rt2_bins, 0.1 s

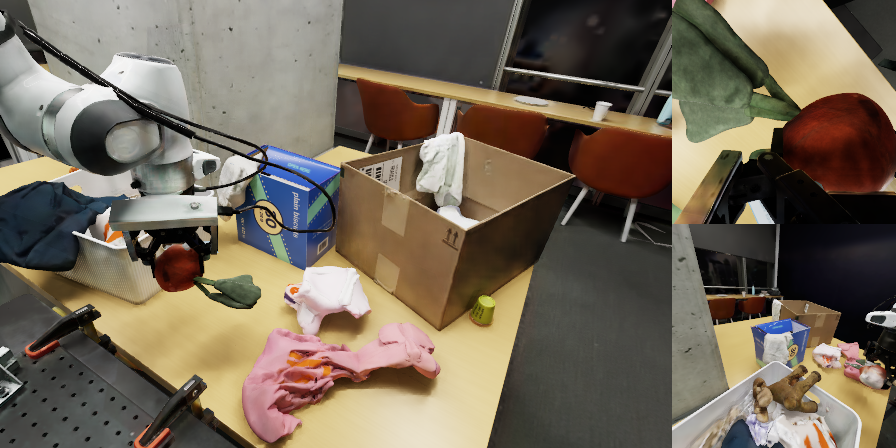R 471 43 180, -2 2 -100, -75 66 2, 72. Camera 169 -445 612, 73 43 -52, 54 -84 7

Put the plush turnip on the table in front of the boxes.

0 128 127 118 127 128 129 165
